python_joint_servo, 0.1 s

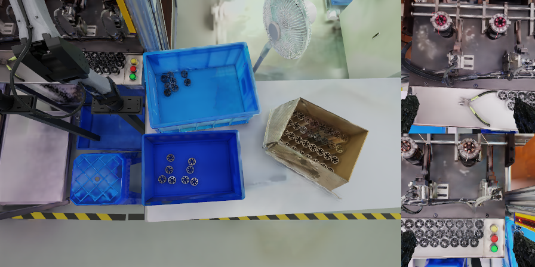R joints 16 78 99 -85 8 14, 273 -168 311, 44 -2 -90, -1 -100 2, 94. L joints 13 77 99 -84 5 11, 276 272 320, 48 1 -88, 1 -100 -1, 94. Camera -298 -542 851, 20 -4 -98, -1 -100 4
right.servo_j([0.282, 1.367, 1.732, -1.490, 0.147, 0.245])
right.gripper.move(0.094)
left.servo_j([0.227, 1.340, 1.732, -1.461, 0.095, 0.189])
left.gripper.move(0.094)

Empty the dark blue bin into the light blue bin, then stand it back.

right.servo_j([0.249, 1.311, 1.676, -1.502, 0.127, 0.208])
